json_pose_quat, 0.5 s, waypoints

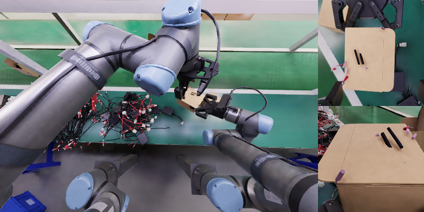R 430 -224 193, 49 76 -42, 84 -54 0, 75. L 433 -154 329, -3 -29 -96, -86 50 -13, 88. Camera 202 -32 748, 33 2 -94, 3 -100 -1
{"right": {"position": [0.430, -0.224, 0.193], "rotation": [0.258, -0.741, -0.403, -0.471], "gripper": 0.075}, "left": {"position": [0.433, -0.154, 0.329], "rotation": [0.083, 0.484, -0.863, 0.122], "gripper": 0.088}}

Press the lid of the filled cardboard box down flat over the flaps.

{"right": {"gripper": 0.035}, "left": {"position": [0.420, 0.063, 0.350], "rotation": [0.119, 0.670, -0.723, 0.122]}}
